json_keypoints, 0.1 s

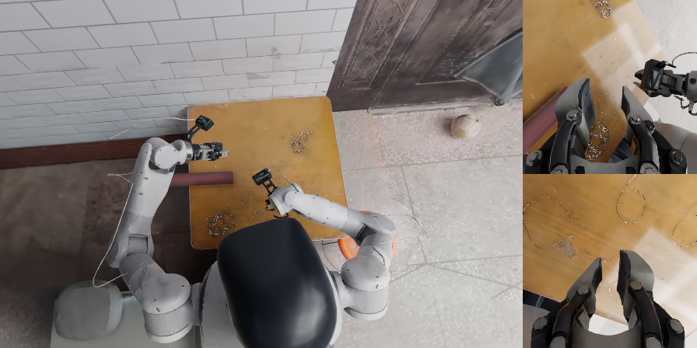R 350 -60 91, 29 13 -95, 46 -89 2, 16. L 490 113 272, 20 -75 -63, -59 -60 54, 30. Camera 55 3 1327, 30 -2 -95, -9 -100 -1
{"right": {"points": [315.6, -75.3, 205.0, 341.6, -44.0, 90.7, 358.2, -76.3, 91.4]}, "left": {"points": [465.6, 203.6, 347.3, 474.8, 97.9, 285.8, 504.2, 128.2, 258.7]}}

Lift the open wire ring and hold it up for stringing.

{"right": {"points": [313.7, -47.3, 199.3, 335.5, -19.7, 83.3, 352.5, -50.9, 84.5]}, "left": {"points": [468.7, 194.0, 334.0, 469.0, 85.5, 277.0, 498.7, 112.6, 247.4]}}
